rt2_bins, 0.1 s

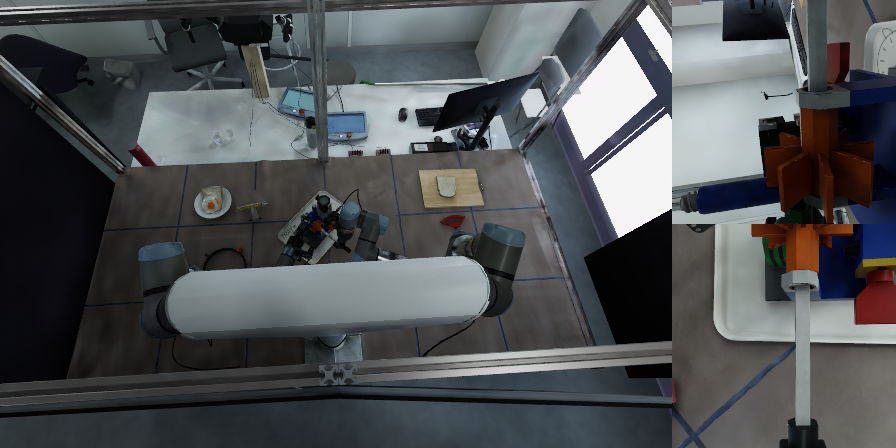R 383 -70 169, -8 10 -99, 73 -67 -13, 19. L 514 87 184, 89 -44 -10, -5 13 -99, 32. Camera -192 -6 1651, 42 -3 -91, -7 -100 0

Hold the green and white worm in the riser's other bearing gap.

0 128 128 128 128 128 128 255 128 128 127 127 129 129 254
